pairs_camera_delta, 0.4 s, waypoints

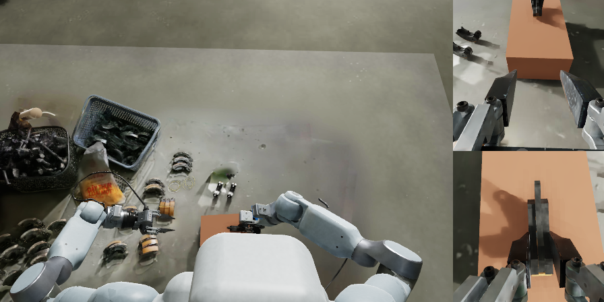R 52 301 1370, -53 40 75, -3 -89 45, 19. L -204 275 1315, 88 19 43, 3 89 -45, 42. Camera 1442, -1 -45 -89

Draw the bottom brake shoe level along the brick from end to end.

R: position x=+41 y=-1 z=+1 rotation rx=-0.1 ry=+0.6 rz=+0.0 grip=-19 | L: position x=+0 y=+0 z=+0 grip=+1
